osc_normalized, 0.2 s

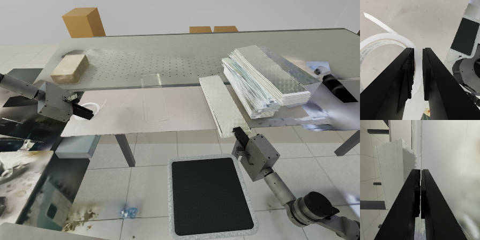R 559 -141 59, 90 43 0, 0 1 100, 1. L 564 448 75, 35 -47 -81, -80 -60 0, 10. Base. Head 8 46. Camera 126 8 549, 69 11 -72, 14 -99 -2

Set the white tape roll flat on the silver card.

[-0.002, -0.012, -0.009, 0.000, 0.007, -0.005, 1.00, 0.000, 0.000, 0.000, 0.000, 0.000, 0.000, 1.00, 0.000, 0.000, 0.000, 0.000, 0.000]
